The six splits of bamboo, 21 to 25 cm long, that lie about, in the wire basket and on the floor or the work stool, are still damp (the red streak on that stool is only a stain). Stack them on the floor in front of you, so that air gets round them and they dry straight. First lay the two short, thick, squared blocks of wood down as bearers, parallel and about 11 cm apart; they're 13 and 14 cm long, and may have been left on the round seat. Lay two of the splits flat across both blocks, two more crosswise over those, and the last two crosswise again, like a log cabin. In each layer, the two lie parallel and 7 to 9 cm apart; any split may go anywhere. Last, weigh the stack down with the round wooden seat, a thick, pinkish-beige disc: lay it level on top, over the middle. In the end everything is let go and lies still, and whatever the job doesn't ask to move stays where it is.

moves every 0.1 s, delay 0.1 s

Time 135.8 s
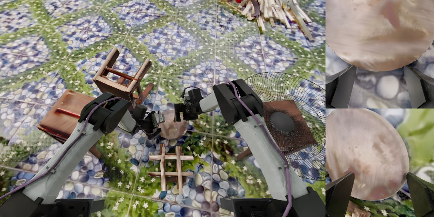C561 R528710342457586526589536527087 L494715330572566521530497405081

R480481487495496509500 L531451514510508488500
R480481486495496508500 L531450514510508488500
R480484485495496508500 L531454513510508488500
R480488485495496508500 L531457513510508488500
R480491484495496508500 L531461512510508488500
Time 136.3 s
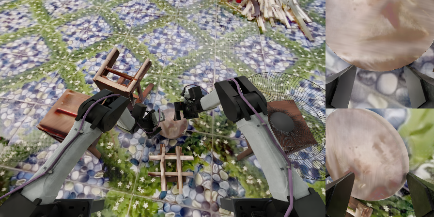C561 R528706343457586527589536527087 L494711330572566521531497405081

R480493483494496509500 L531462512510509488500
R480493483494496509500 L531462512510509488500
R480493484494496509500 L531462512510509488500
R480493484494496508500 L531462512510509488500
R480493484494496509500 L531462512510509488500
R477489482494497510500 L534454515511511487500
R474485480494498511500 L536447518513514486500
R473481481494500511500 L535444518512515486500
R472480484495501511500 L533441519512516485500
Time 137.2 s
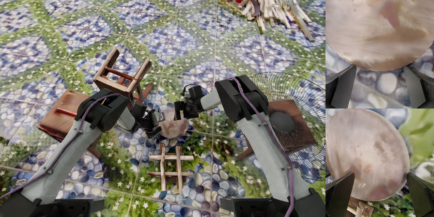C561 R528704343457586528589536527087 L494710330572566520529497404081

R471481484495502511500 L530442518511516485500
R470483480494502511500 L527444516510516485500
R471485477494502511500 L526445515510516486500
R473486476493502511500 L525447514511515487500
R485487482497504507500 L520456504508514489500
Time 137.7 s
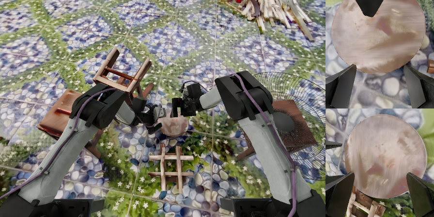C561 R519696341450582528586543526087 L499699335579559516519500402081

R505487497501509504500 L508479484502513494500
R514487502503512502500 L500497466497513498500
R513489501504512502500 L499498460496513499500
R514491499505512500500 L498498455496513499500
R514491497506513499500 L500499451496514499500
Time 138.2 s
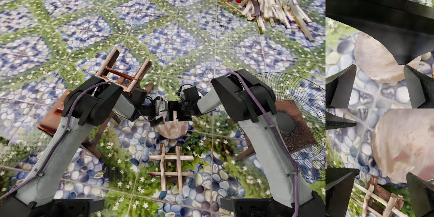C561 R514690333445579527584551521087 L503687338584552514511509401081

R514493495506513498500 L501501448496514499500
R516494495507514498500 L502502448497513499500
R516497495507513498500 L500503448496511499500
R515498495508512498500 L499504448496509499500
R513498496508511498500 L497504449495508499500
